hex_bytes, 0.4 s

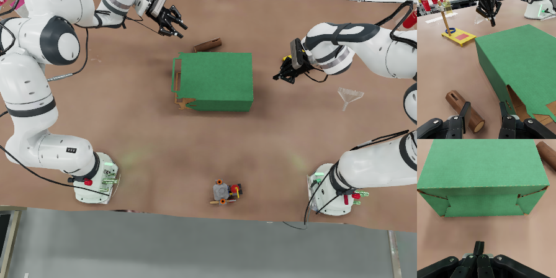R 319 993 563, -57 82 0, 1 1 100, 0. L -109 939 761, 78 55 -29, -38 6 -92, 43. Camera 1114, 1 96 26, 100 -1 0

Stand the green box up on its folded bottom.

800800800800800800FFF49091E972A9397864E895
